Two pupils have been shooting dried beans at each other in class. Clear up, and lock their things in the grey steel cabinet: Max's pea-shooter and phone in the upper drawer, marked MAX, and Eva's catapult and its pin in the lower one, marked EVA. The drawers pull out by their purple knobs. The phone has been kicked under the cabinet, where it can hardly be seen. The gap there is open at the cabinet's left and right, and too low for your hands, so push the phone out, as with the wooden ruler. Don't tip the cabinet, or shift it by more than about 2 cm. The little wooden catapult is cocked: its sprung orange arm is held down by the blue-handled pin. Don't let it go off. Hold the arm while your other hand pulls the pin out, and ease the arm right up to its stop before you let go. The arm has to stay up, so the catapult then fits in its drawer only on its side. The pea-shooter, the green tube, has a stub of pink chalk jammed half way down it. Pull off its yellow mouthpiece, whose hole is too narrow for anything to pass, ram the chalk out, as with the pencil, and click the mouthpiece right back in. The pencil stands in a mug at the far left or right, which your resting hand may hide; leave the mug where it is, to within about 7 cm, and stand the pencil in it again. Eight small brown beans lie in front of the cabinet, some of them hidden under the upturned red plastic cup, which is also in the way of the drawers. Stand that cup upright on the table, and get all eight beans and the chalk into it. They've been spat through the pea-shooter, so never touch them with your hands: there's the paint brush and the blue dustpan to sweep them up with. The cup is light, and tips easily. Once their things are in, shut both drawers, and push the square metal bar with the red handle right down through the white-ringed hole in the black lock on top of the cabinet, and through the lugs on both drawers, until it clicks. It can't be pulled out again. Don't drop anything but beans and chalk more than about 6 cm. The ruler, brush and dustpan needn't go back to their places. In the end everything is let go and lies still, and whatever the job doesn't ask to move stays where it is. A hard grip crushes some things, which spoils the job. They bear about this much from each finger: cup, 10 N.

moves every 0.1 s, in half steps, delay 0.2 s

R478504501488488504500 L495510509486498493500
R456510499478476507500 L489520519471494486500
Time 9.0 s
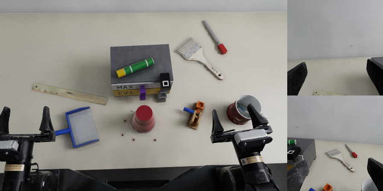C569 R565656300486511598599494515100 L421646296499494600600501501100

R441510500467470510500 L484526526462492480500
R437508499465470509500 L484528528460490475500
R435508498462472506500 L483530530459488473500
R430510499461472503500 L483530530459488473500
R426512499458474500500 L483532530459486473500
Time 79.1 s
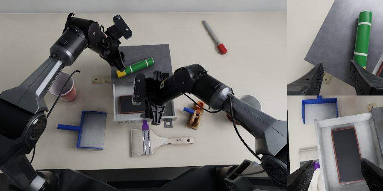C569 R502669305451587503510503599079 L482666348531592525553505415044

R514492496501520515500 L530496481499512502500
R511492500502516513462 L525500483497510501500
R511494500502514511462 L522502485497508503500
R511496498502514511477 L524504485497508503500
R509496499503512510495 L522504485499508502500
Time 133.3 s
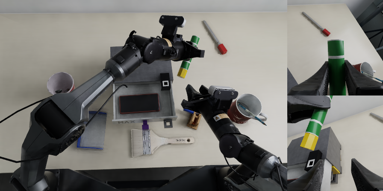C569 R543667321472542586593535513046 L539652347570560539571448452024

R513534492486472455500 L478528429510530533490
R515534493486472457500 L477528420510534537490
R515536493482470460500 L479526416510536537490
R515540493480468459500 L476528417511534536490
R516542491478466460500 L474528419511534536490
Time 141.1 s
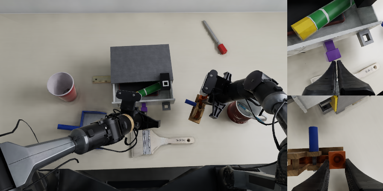C569 R555683319465592518541498591026 L502685306542581542591466475003

R480406510500508500490 L498506578
R476408513500510500490 L498506571
R466414518500512500490 L499506544
R459420521500514500490 L502506524
R448434526499518502490 L500504517
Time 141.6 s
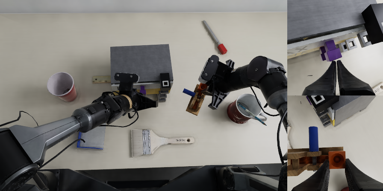C569 R550666322466592519545498589026 L501686319542579543591465476003

R443446531499520502490 L501502515
R437468535497522501490 L501502492
R433482540498524499490 L503504467
R432494542500524500490 L492502444506504489500
R432500548504526501490 L484498426510512484500
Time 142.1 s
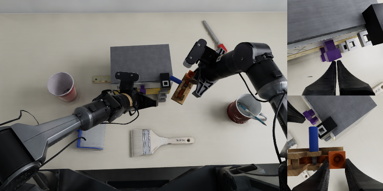C569 R537658326468592521554500584026 L500686319542579544591465477003

R433504553506526502490 L475500432521516482500
R430504554506526502490 L471502443531516483500
R430504554506524502490 L481514487538508494540
R430502554508524503490 L491524526542500502540
R431502552508524503490 L497532550541496510525
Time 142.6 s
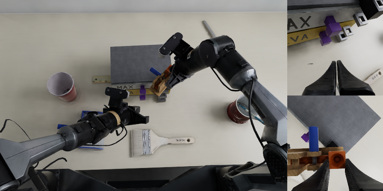C569 R522663334472593524566500575026 L495687308552568551585460465017

R428502553508524503490 L497542556538494518506
R428502553508524503490 L497532533524496515500
R431500550507524505490 L499516515514498509500
R452494540507518505490 L504504501506500502500
R459492537507516505490 L503504497
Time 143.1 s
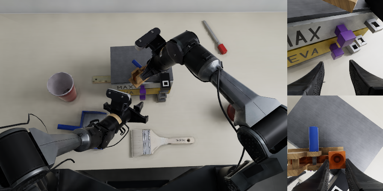C569 R508667340477593528575499566026 L495693317546560566589474461042

R463492533508514503490 L504504495
R466492535508514503490 L504504495
R472492531506512502490 L501504496
R482488521506508502490
R492492516504506501490
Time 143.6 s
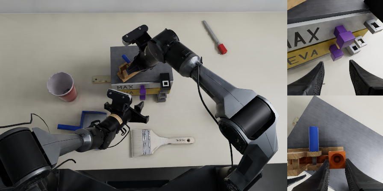C569 R499670346479593531581499559026 L495693317546558567589475461042

R498496512504504501490
R500500513504504501490
R499500515506504502490
R497504514506504502490
R500506513506504502490
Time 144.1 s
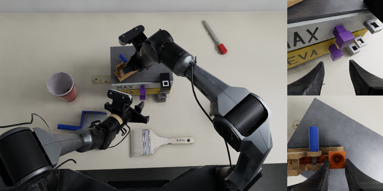C569 R497672346480593531582499558026 L495693317546558567589475461042

R500502513
R500502511
R504500508
R504500508
R504500508500502500514
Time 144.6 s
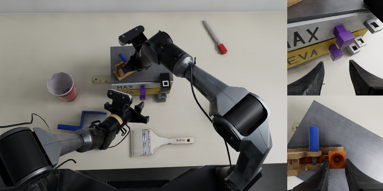C569 R497673347479592533582499557026 L495693317546558567589475461042

R504500508502502501511
R502500505502502501507
R501500504
hold
hold
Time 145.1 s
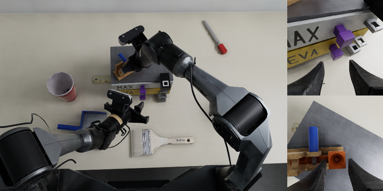C569 R497673347479592533582499557036 L495693317546558567589475461042

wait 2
L509510512
L517520523
L526526535
L532522541
L530516542
